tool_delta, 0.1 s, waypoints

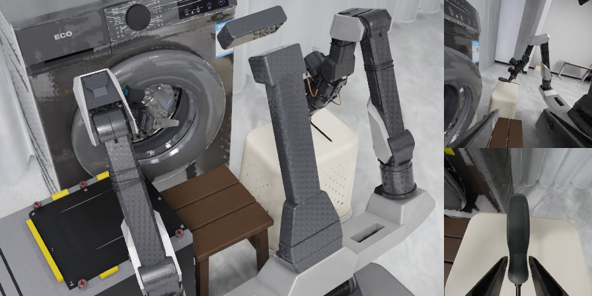R 256 1027 1265, -24 93 29, 78 1 63, 25. L -128 811 995, 84 38 38, 49 -24 -84, 58. Camera 1467, 0 67 74, 100 0 0

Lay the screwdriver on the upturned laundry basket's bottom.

R481500528501497500475 L500501500501500499499
